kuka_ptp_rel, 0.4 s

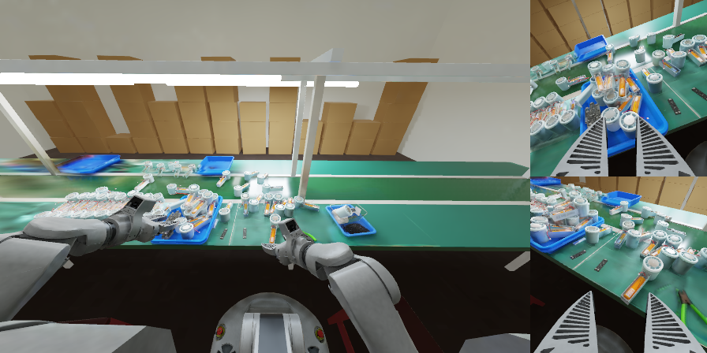R joints -89 -9 -29 -150 -22 -79 18, 290 -7 106, 67 35 -65, 50 -86 5, 86. L joints 101 30 -37 -147 -9 68 -35, 319 410 178, 77 -4 -64, -25 -94 -25, 49. Base. Camera -116 26 638, 87 1 -50, 2 -100 1

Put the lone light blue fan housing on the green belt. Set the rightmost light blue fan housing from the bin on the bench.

R: GRIP(86.2)
L: GRIP(49.6)
SET_base({forward 19.4, left -5.3, turn_left 0.04})
